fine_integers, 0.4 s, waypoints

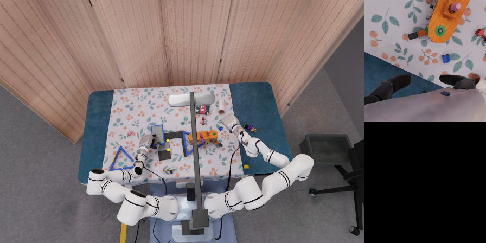R 439 -259 184, 1 0 -100, 90 44 1, 44, tips -9 93 126, -21 128 150, -26 82 95, -39 82 75, -56 86 66. L 416 176 69, 8 -82 -57, 100 9 1, 17, tips 14 95 112, 38 119 138, 39 81 90, 54 82 79, 65 87 60. Camera -110 31 1359, 46 -1 -89, -7 -100 -2
43894,-25878,18366,16585,26564,59,4372,-919,9295,12623,-2142,12804,14987,-2645,8182,9477,-3939,8223,7539,-5650,8636,6640,41649,17554,6924,15558,16986,-8037,1717,1412,9519,11192,3773,11901,13818,3891,8129,8986,5422,8214,7868,6496,8708,6023

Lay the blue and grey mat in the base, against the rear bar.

43883,-25859,18359,16585,26552,65,5034,-901,9356,12541,-2143,12783,14984,-2645,8183,9477,-3939,8223,7539,-5650,8636,6639,37168,15456,5868,15828,16913,-8136,0,1414,9517,11197,3772,11886,13813,3890,8129,8985,5418,8213,7860,6496,8708,6023
